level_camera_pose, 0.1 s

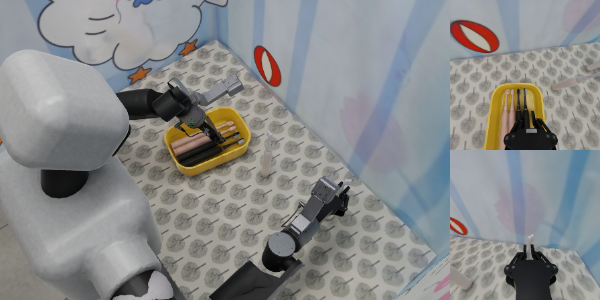R 293 950 473, 69 22 69, 71 0 -70, 11. L -14 1032 679, 43 89 16, 44 -5 -90, 17. Camera 1118, 0 85 52, 100 0 0
R573738368569522569571500430011 L497758420543589516544495410017

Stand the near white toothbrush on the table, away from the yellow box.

R573737368569521569571500430000 L497758420543589516544495410016
